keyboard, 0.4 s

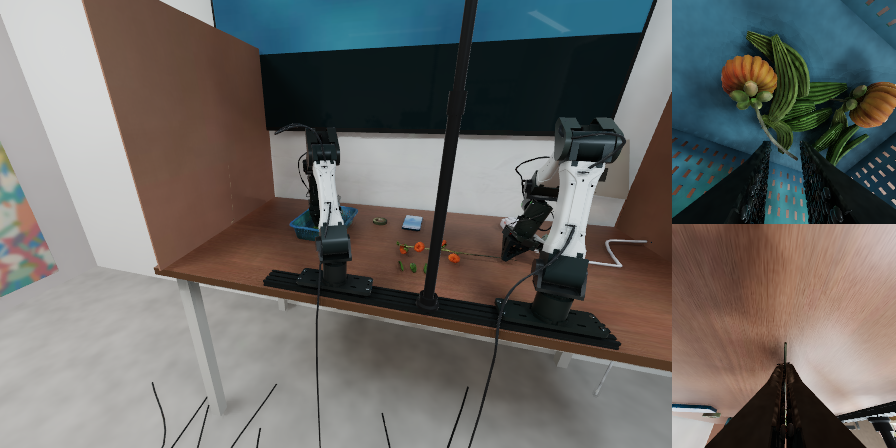R 553 438 778, -31 95 5, -16 -1 -99, 1. L -75 429 1048, 1 100 -2, 14 -2 -99, 32. Camera 459, 0 38 92, 100 0 0

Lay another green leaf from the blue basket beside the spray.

R> x1 L> f11
